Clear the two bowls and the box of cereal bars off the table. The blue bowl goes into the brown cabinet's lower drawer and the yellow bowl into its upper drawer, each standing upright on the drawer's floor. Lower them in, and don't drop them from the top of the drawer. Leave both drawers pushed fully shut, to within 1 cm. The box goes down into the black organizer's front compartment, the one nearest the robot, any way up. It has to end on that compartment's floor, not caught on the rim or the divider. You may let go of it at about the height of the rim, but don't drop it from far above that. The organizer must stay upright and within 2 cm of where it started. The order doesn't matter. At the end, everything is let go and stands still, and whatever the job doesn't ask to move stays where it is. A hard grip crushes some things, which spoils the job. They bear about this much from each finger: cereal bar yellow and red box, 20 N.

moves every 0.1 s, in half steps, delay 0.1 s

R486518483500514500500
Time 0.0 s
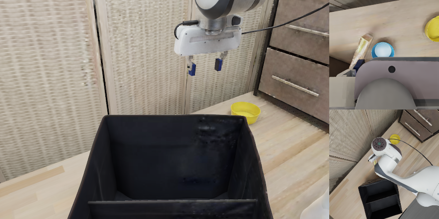C532 R530580421498600502592501539080e594476332

R471534469497526499500
R459546458499528498492
R459544463500530500492
R465542463500528500494
R464544461498526501500
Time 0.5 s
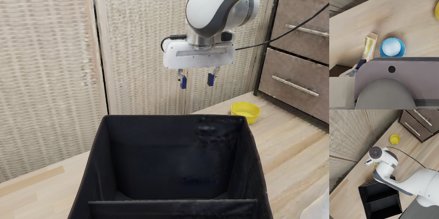C532 R522590411500600501599500514071e590476334

R463544462498522501500
R461542464500518500500
R476524478500510500500
R482520483500506500500
R484522482500508500500
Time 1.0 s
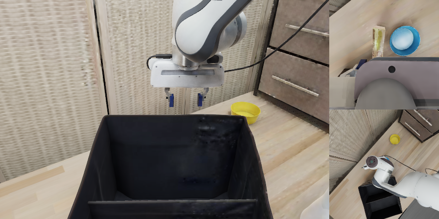C532 R514599403500600499600500499070e585477337

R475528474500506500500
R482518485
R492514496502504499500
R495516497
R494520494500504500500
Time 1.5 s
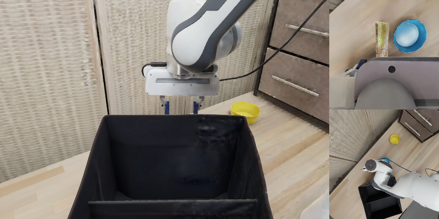C532 R511604400500600500600500496070e582478339

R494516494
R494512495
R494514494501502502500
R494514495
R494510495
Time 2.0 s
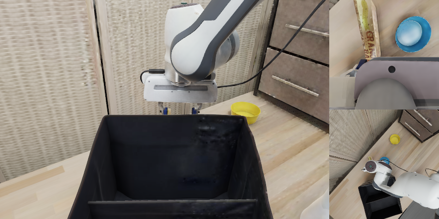C532 R510608398500600499600500494070e580478341

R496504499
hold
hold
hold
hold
